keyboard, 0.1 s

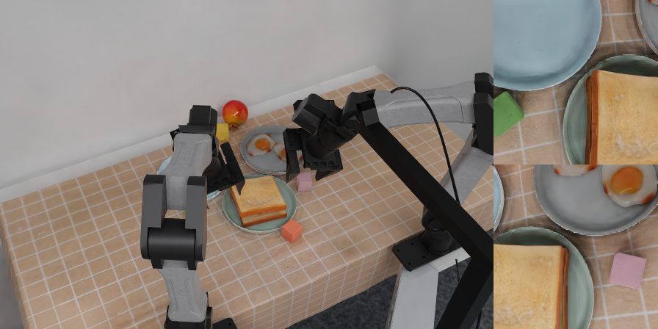R 132 937 866, -35 85 38, 92 25 30, 74. L -53 940 807, 13 90 41, 92 -26 30, 74. Camera 1056, 0 72 70, 100 0 0

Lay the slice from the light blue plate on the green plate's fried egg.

esc
